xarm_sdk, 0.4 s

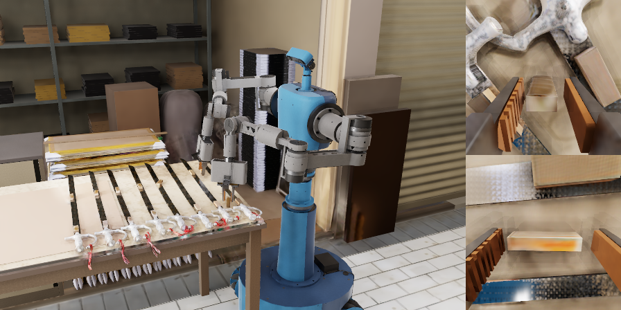R 414 -202 23, 15 -1 -99, -8 -100 0, 57. L 415 167 41, 8 13 -99, 84 -54 0, 26. Camera 950 1673 806, -32 -88 -34, -94 35 0
right.set_servo_cartesian([414.1, -201.9, 23.0, 180.0, -8.9, -4.7])
right.set_gripper_position(716)
left.set_servo_cartesian([414.9, 166.9, 40.6, 179.9, -8.7, 57.1])
left.set_gripper_position(327)

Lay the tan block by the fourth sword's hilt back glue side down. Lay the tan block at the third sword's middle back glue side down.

right.set_servo_cartesian([418.2, -201.2, 22.9, 180.2, 3.8, -5.0])
right.set_gripper_position(697)
left.set_servo_cartesian([411.5, 162.7, 39.8, 179.7, -23.2, 57.0])
left.set_gripper_position(320)
